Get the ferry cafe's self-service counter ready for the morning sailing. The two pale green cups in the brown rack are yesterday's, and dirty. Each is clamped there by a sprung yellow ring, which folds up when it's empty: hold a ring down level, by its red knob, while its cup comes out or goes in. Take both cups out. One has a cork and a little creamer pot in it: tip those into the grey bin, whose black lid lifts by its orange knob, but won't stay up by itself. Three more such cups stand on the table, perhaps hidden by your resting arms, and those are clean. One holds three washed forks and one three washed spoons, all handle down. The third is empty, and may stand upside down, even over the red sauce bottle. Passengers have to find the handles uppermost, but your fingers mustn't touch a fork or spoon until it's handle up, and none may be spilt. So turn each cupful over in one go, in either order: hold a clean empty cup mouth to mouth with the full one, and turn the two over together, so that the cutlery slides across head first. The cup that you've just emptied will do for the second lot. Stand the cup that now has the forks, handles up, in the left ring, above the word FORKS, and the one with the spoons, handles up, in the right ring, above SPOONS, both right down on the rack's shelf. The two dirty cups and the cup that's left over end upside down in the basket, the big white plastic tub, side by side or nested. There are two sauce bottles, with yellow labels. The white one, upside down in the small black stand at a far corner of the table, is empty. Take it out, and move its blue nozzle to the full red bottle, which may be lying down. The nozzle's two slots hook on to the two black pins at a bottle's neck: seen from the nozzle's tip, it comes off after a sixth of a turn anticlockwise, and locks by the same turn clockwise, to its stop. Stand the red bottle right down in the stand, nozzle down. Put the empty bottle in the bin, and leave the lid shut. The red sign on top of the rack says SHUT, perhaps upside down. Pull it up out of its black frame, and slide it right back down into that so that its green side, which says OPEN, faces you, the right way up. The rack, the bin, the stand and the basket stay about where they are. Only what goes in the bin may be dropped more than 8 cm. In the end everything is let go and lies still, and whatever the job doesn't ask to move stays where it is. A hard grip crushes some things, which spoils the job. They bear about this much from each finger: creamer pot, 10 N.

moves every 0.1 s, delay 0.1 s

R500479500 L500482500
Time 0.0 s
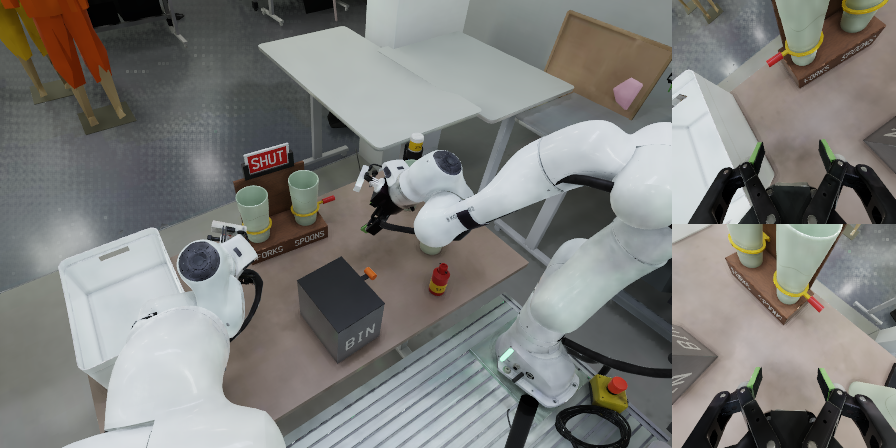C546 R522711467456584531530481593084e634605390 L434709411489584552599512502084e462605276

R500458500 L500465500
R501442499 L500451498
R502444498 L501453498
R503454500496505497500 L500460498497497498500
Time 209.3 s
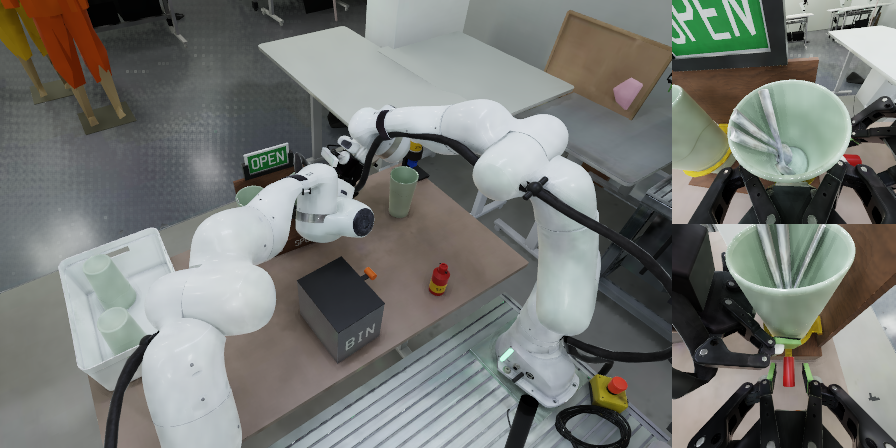C546 R493721494443577470454501589049e593622425 L475713489452548574584499555084e451635346

R501500499500500500519
R501500499500500500511
hold
hold
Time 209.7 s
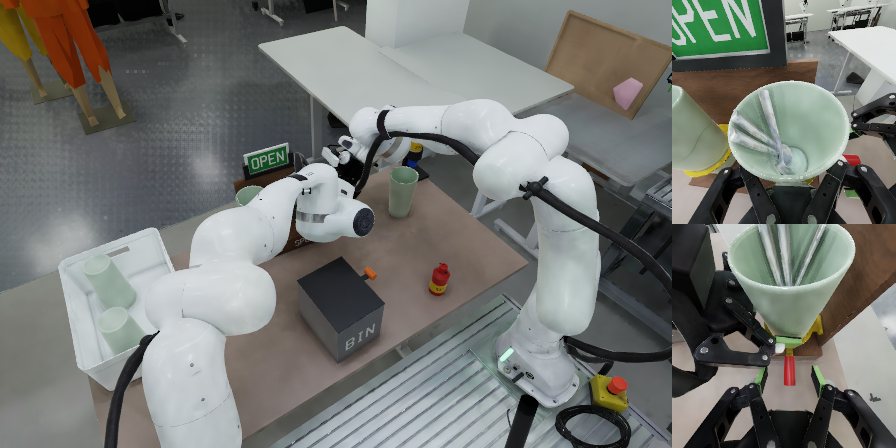C546 R494721494443577469454501589069e593622425 L475712489452548574584499555084e451635346

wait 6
R508488505 L502500495
R517477509 L505500492
R515480506 L505499493
R515483506499503497500 L504499495
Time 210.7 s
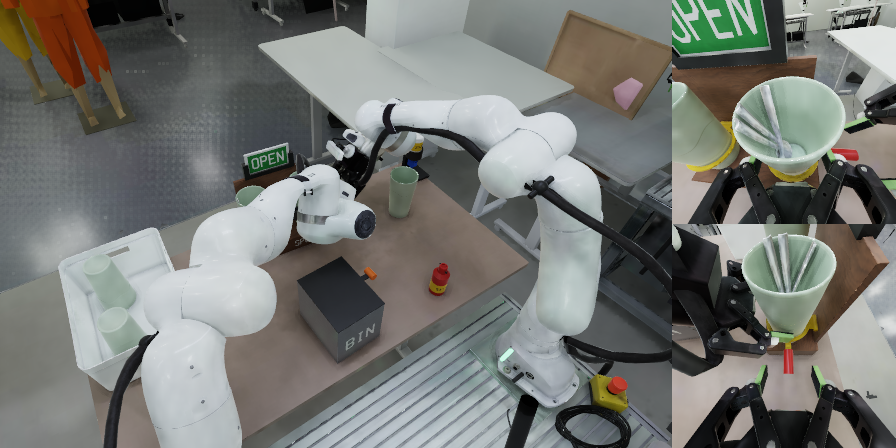C546 R499714496443576470454501589069e597619423 L476712486452548574584500554084e452634345

R516485509499507495500 L503500494
R518478511500507496500 L504500493
R522480512499508495500 L505499492
R523487516498510492500 L506500491
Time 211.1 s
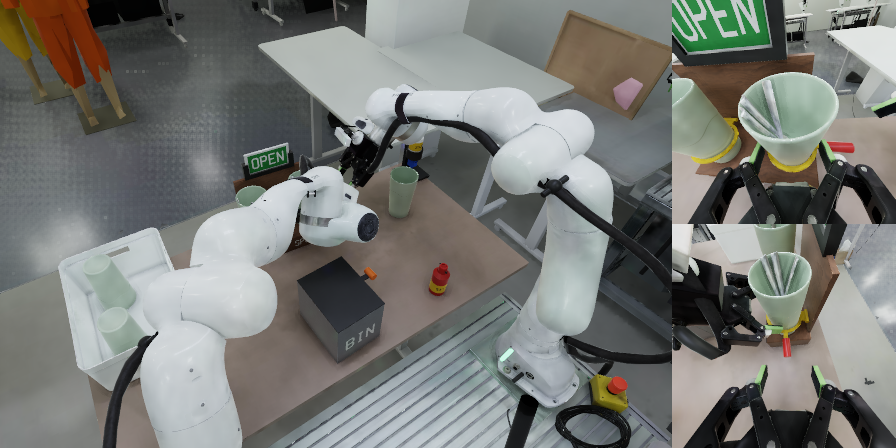C546 R506707501445580475464504593069e602616421 L478712484452548574584500554084e452632344

R525489520498512492500 L507501489
R525489521499512493500 L507499489
R526494521499511493500 L507499490
R524496522499512492500 L507500490
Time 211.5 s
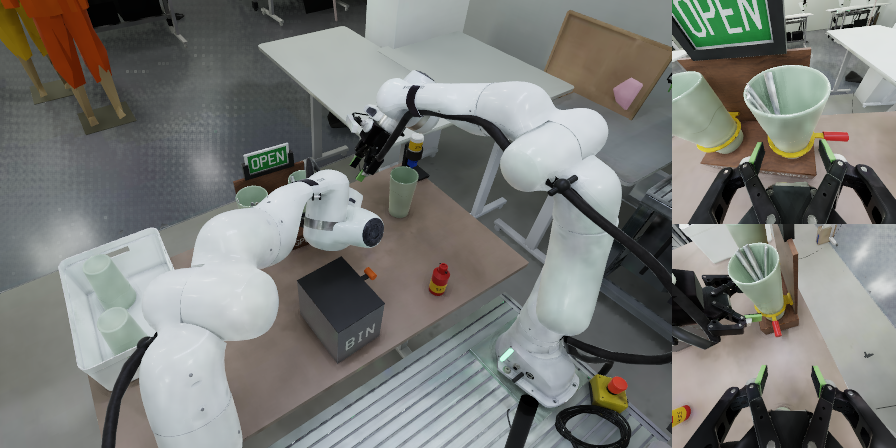C546 R516703509449584482480509598069e605614421 L480712480452548574584500554084e453630342

R524495523499512492500 L507500489
R524494523499511493500 L507499489
R525494523498511493500 L507498490
R525494523498512492500 L507499490
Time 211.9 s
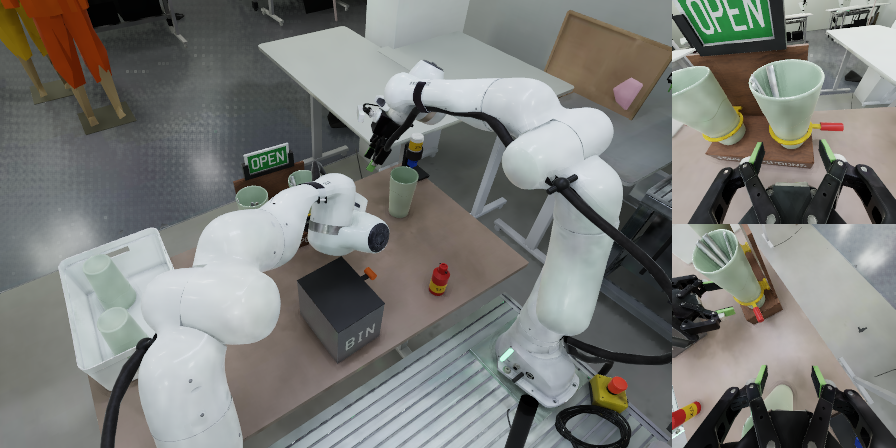C546 R528700520457589490501512599069e607614421 L484712475452548574584500554084e454628340

R524493524498512492500 L506497490
R523493523499512492500 L506495490
R525493524498511492500 L505488492
R524491523498511492500 L504484494
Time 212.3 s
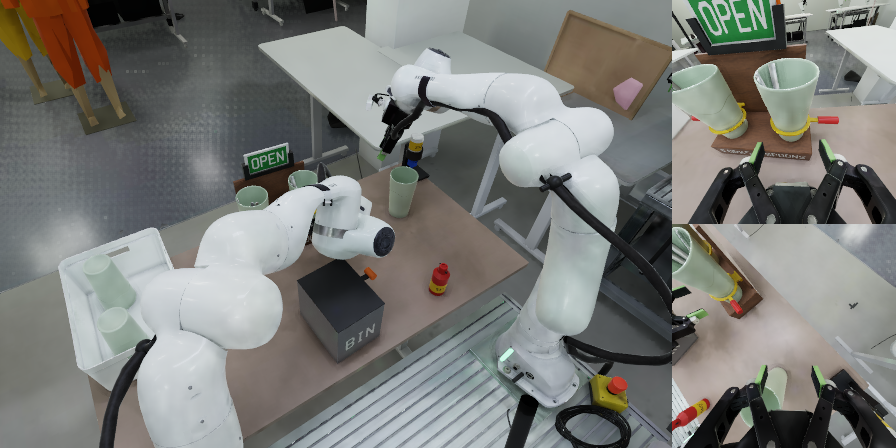C546 R538697530465594495520513597069e606615423 L486710472452548574584499555084e455625337

R524491523498512492500 L501480497
R524490523499512492500 L500480500
R524490522499511493500 L499481501
R524489523498512493500 L499480502
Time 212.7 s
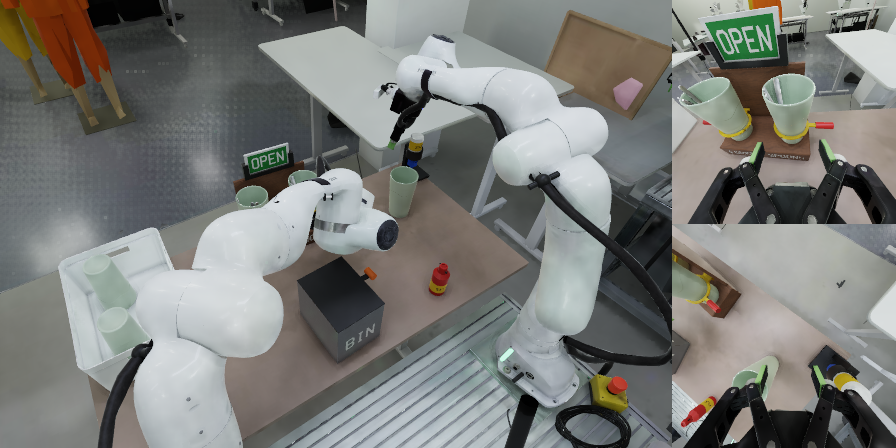C546 R547694538474596498536511592069e605617426 L486702471452547574584500555084e456622333

R524490523498512492500 L500480501
R524490523498511492500e497511518 L500480501
R524491523498512492500e497512519 L501481500
R526491523498512492500 L501481500
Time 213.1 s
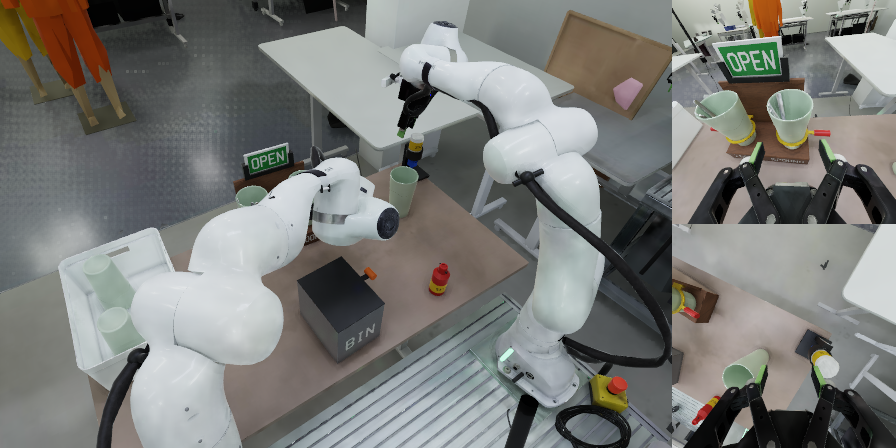C546 R558689548484599500553509584069e603620431 L486694471452548574584500555084e457620330

R513495513499506495500 L501488500
R510501511499506496500 L501490499
R514503513499508496500 L501490498
R518503516499507495500 L501487498
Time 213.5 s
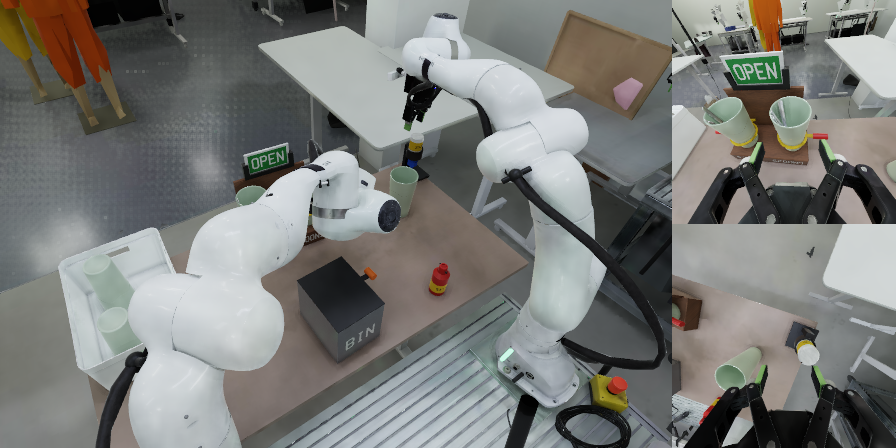C546 R565688554491600500564506577069e602624437 L486689471452548574584500555084e457618328

R508502509499504497500 L502492499
R503505504499503498500 L502496500
R503509502499504498500 L501496500
R504511503500504497500 L501494500e505497496
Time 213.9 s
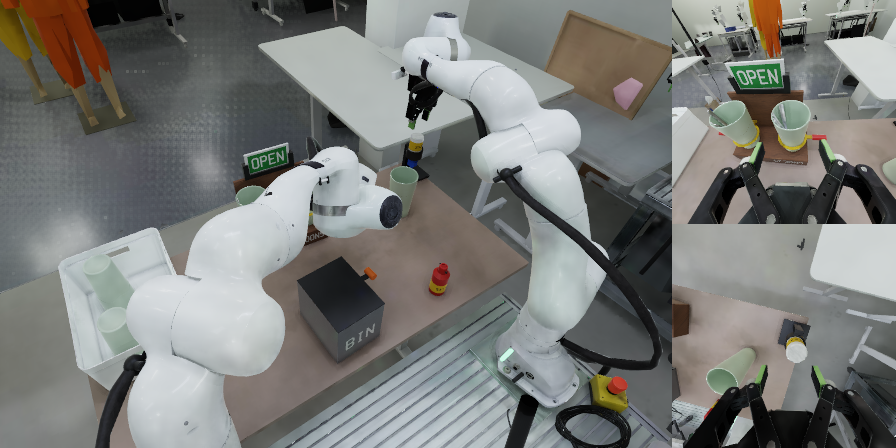C546 R569690557495600500570504572069e600627440 L486685470452548574584499555084e458617326

R502509503500503497500 L501494499e505497496
R502507502500503498500 L502495499
R503507503499503498500 L501497499
R503507503499503498500 L500497500
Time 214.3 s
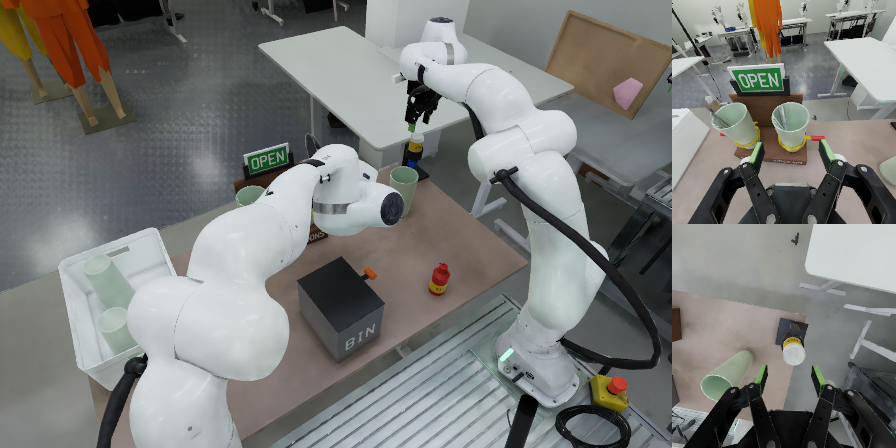C546 R570693558498600500573502569069e599628441 L487683470452548574584499555084e459616325

R502507503500503498500 L500496500
R502504501 L501497500
R501501501
hold
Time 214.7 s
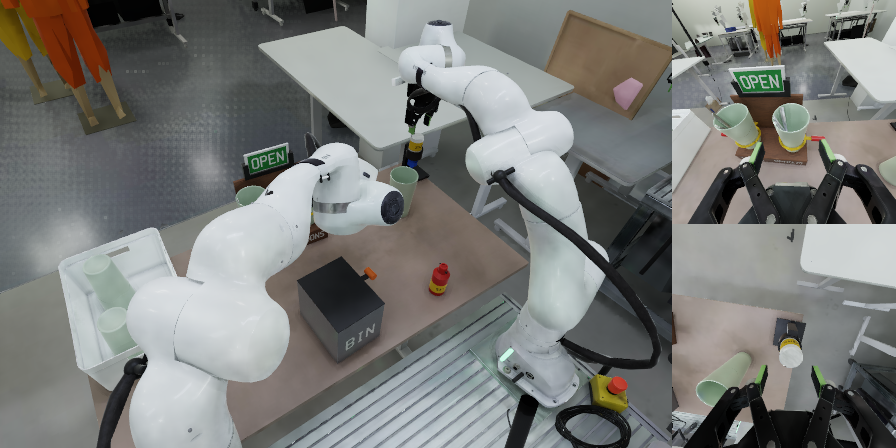C546 R570695559500600500574500567069e599629442 L487682470452548574584499555084e459616324

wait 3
R501511501497500500500
R501520503496500500500
R500517505
R499513503
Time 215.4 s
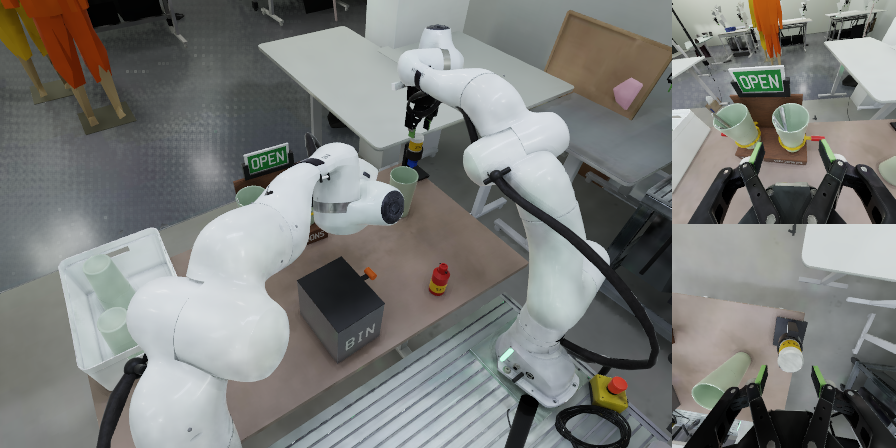C546 R571701560500600496574502567069e598632444 L487682470452548574584500555084e459616324

R498510500
R499515500
R499513501
R499506501
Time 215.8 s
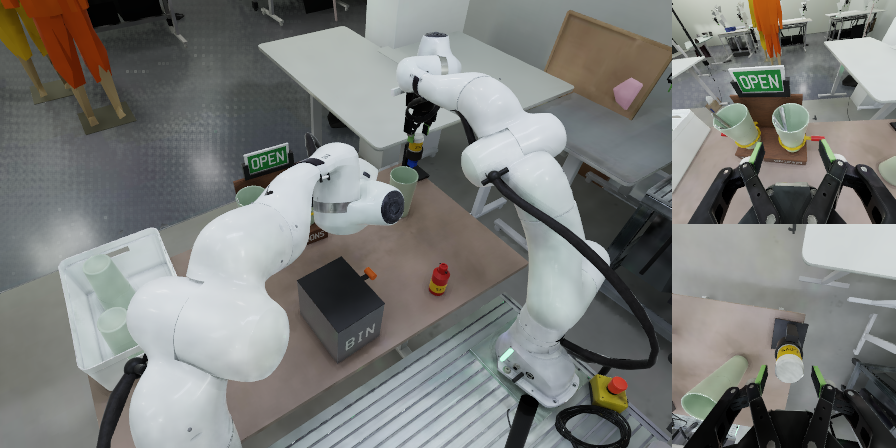C546 R571705559500600496574503567069e597632444 L487682470452548574584500555084e459616324

R499505501
R499506501
R500509501
R499509501
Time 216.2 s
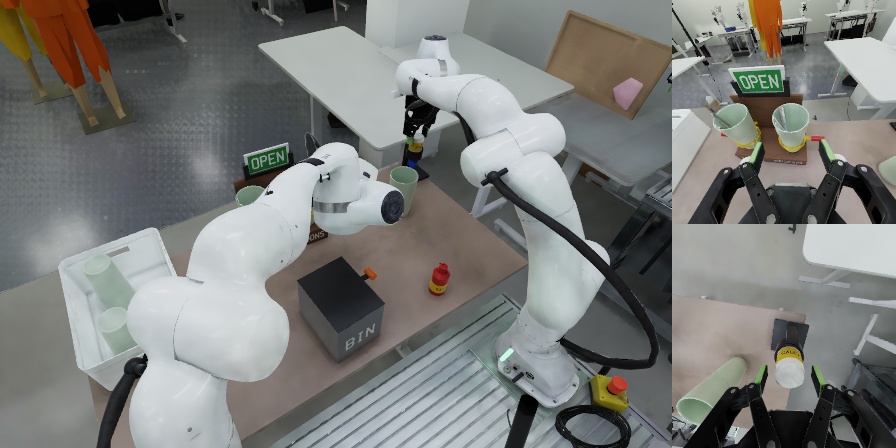C546 R571707559500600496574503567069e597633444 L487682470452548574584500555084e459616324

R499508500
R499505500
R500502501
hold
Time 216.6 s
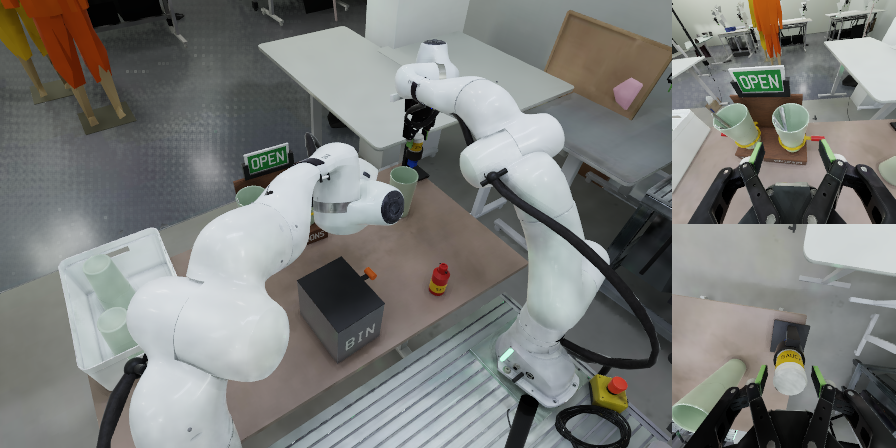C546 R571710559500600496574502567069e597633444 L487682470452548574584500555084e459616324

hold
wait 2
R499500501500500500460
R499500500500500500460
R500501500499500500460
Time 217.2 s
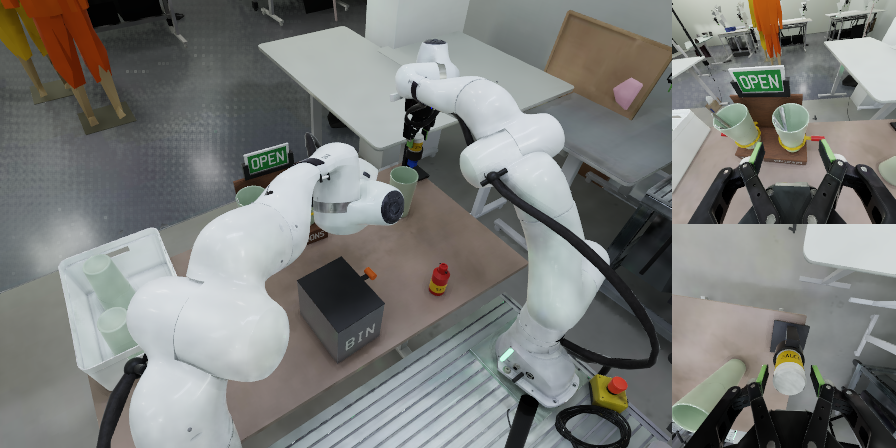C546 R571710559500600496574503567062e597633444 L487682470452548574584500555084e459616324

R500501500499500500460
R500500501500500500460
R500500500500500500460
R500500500501500500460
